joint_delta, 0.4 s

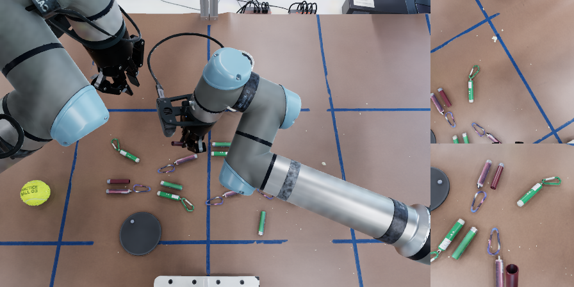R joints 33 -40 77 -68 124 -32, 451 51 104, -10 33 -94, 95 30 0, 12. L joints -49 -137 -104 -64 -122 -112, 514 153 282, 0 -1 -100, 86 -51 0, 22. Camera 186 -20 795, 35 -1 -94, -2 -100 1

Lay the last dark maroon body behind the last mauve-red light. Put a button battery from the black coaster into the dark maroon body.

R461581470286363428488 L476501511505489607501
